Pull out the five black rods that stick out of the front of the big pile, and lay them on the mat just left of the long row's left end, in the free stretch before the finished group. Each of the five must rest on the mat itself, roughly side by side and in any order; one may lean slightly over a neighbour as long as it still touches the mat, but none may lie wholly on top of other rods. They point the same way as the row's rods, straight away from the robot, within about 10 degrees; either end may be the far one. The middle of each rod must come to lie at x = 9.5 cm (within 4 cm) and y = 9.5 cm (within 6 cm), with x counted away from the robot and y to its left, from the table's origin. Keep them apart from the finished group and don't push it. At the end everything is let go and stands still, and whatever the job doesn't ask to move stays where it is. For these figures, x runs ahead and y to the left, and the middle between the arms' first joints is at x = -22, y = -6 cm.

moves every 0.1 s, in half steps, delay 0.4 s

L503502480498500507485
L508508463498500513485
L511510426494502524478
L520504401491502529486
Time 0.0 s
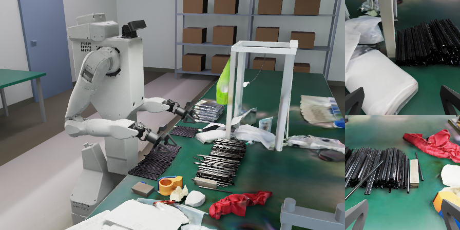C520 R504685624588536468465503406089e357676686 L544688739586537466464499407089e394676788

L514508386490504531478e568528429
L508510382488504532485e565522428
L502516387491504533478
L499520392491502535486
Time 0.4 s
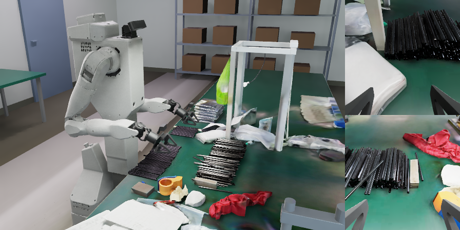C520 R504685624588536468465503406089e357676686 L544692727578551464463492408058e399679782

L488518383489502536493e606520521
L479522378492508537500e627520552
L480536392500504530500e601514521
L474538382500504523500e574506482
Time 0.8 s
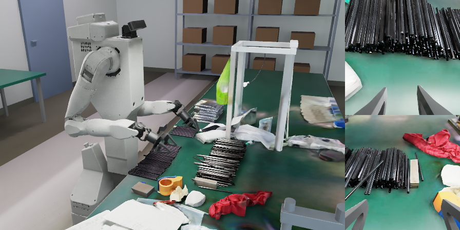C520 R504685624588536468465503406089e357676686 L544695704564565459466476409028e412683771

L472528387498506511500e546502468
L480514416
L491516457
L495512474e522502503
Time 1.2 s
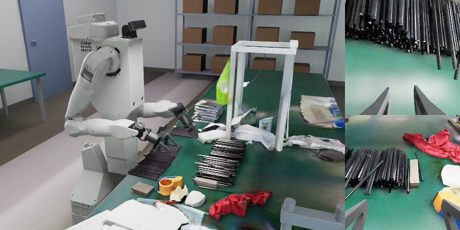C520 R504685624588536468465503406089e357676686 L538701683550574455468468411028e424685770

L498510488e523502511
L504504499
L514502510
L508502505
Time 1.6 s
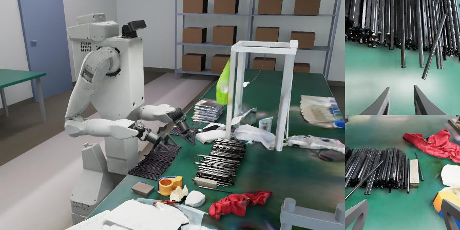C520 R504685624588536468465503406089e357676686 L533703669548574453468465412028e429685766

L506502504
L505502502
L505502502
hold
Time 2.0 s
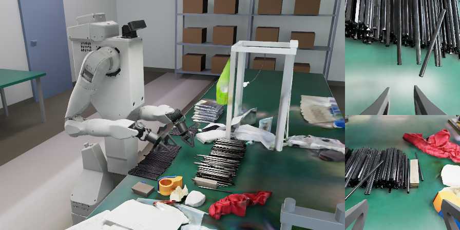C520 R504685624588536468465503406089e357676686 L533703668547574452466465413028e430685767

hold
hold
hold
L518508491
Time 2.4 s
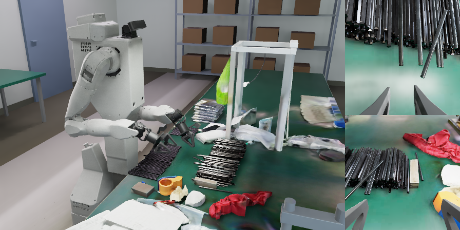C520 R504685624588536468465503406089e357676686 L533703668548574453467465412028e432685767

L536518483502498499500
L551524475
L557526469500498500500e569496490
L546526468e566496495
L539524473
L525524487
L511524490
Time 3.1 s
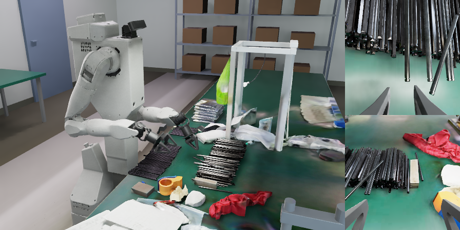C520 R504685624588536468465503406089e357676686 L542709665549575454469466411028e438685765

L500516494
L496506495e518500515
L494502496500500500472e516500515
L499502503502500499472
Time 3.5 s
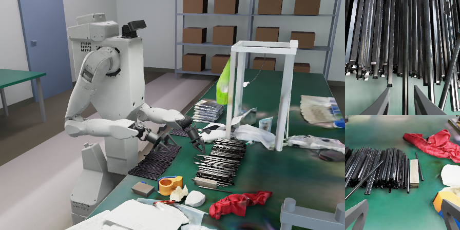C520 R504685624588536468465503406089e357676686 L549712661549574455469466411028e447684763

L504498505502498499487
L503498501500500500493
L501500504500500500493
L501500502500500500493
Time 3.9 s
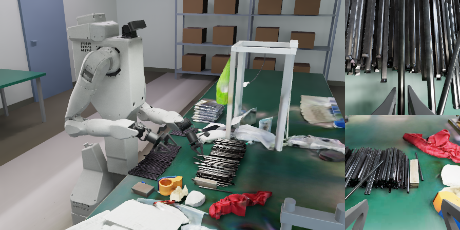C520 R504685624588536468465503406089e357676686 L547714659548575454469466411007e448684765

L501496502
L499490503
L496480508
L491472512
L479472507
L474476505
L475494503e493502515
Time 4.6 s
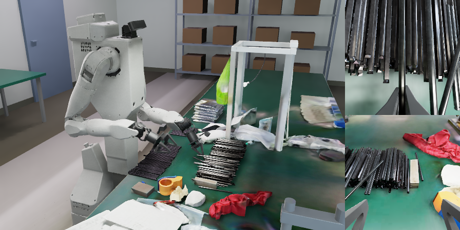C520 R504685624588536468465503406089e357676686 L548713661549575456470467411007e448684765

L485502501e500500513
L496502501
L497500497
L495498493
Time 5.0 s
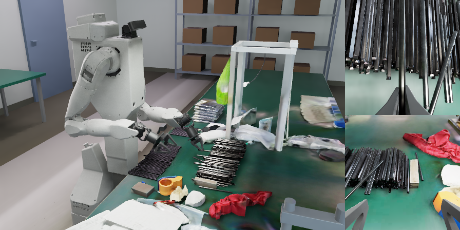C520 R504685624588536468465503406089e357676686 L545708663549575455470466411007e447685766

L495498493
L496498495
L497498497
hold
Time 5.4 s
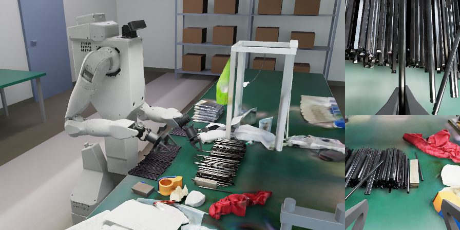C520 R504685624588536468465503406089e357676686 L545709664548575456470467411007e446685767

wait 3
L488492513
L473484525
L452476549
L432486571
L422496590
L423500594
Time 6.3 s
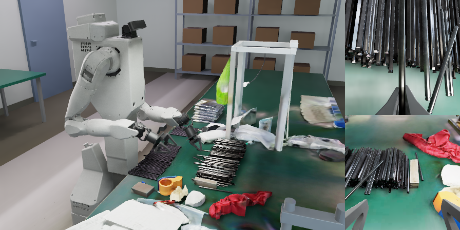C520 R504685624588536468465503406089e357676686 L544704664550573454469465411007e444685770

L423506594503502503493
L421512594
L423520598504502501493
L423526598506502500493
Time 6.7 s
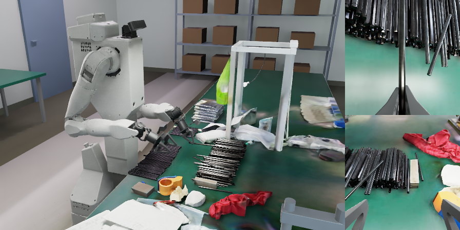C520 R504685624588536468465503406089e357676686 L530700678549574454469465412007e432685782

L425532597510502498493
L428532596510500498493
L428532594510500498493e431442597
L426536597510500498493e430434595
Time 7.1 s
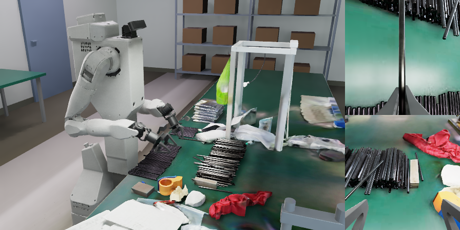C520 R504685624588536468465503406089e357676686 L514702695548575454468466411007e419680801

L427542592508500499493
L424548589508502499493e443424589
L439552577511502500493
L449552559507500502493
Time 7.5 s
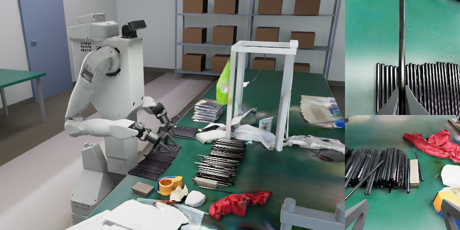C520 R504685624588536468465503406089e357676686 L502707713550576458468472410007e407670820

L468542531
L486534514
L498518505
L499508504
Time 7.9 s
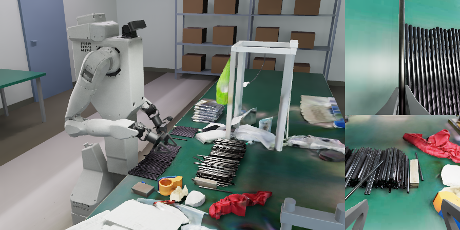C520 R504685624588536468465503406089e357676686 L490715726550578461468475409007e399660832

hold
hold
hold
hold
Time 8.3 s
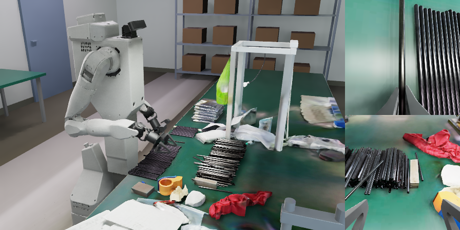C520 R504685624588536468465503406089e357676686 L487720729549578462468476408007e397657835

hold
L500508500
L500512500
L500510500
L500512500
L502512499e515502507
L502510499e518502508
L503512501
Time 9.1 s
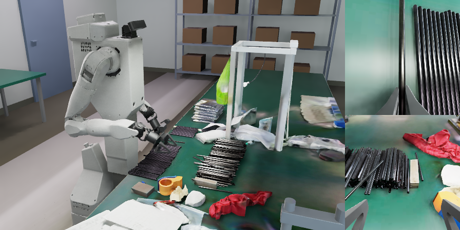C520 R504685624588536468465503406089e357676686 L487721729550578462468476409007e398657835

L503514501
L504510501
L502510499
L502516499
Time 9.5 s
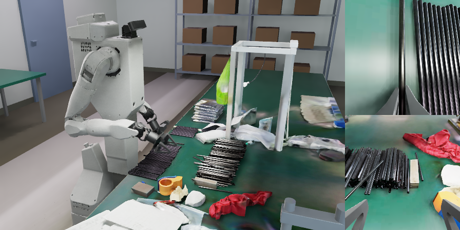C520 R504685624588536468465503406089e357676686 L487723728550578461467475409007e399657836

L500516500
L500500500500500500493
L500500500
hold
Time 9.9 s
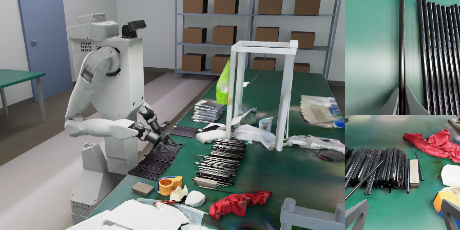C520 R504685624588536468465503406089e357676686 L488724728551577461468475409007e400657836

hold
L500502500500500500514
L500500500500500500509
L500502500500500500506
hold
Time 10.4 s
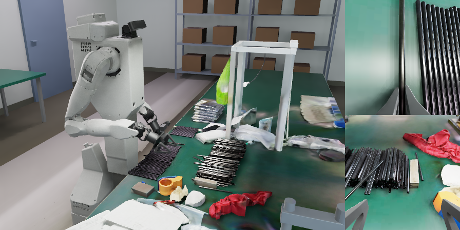C520 R504685624588536468465503406089e357676686 L488724728551577461468475409007e400657836

hold
hold
L504482501
L509464501
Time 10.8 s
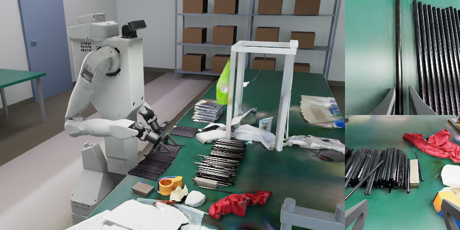C520 R504685624588536468465503406089e357676686 L488724727551576459467474409016e400657836

L522444473
L540428447494500500500
L557432418491500499513
L564438400489500500513
L564452394490500502508e527574382
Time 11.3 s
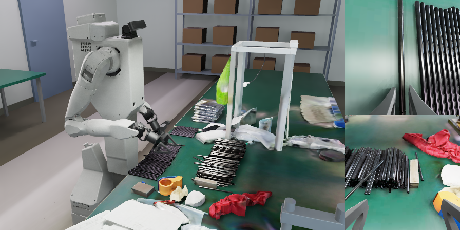C520 R504685624588536468465503406089e357676686 L488721728550578462467477408015e401660833

L563460392489500500500e529568375
L561470393492500501500
L561472391492500501500
L568468395492500501500
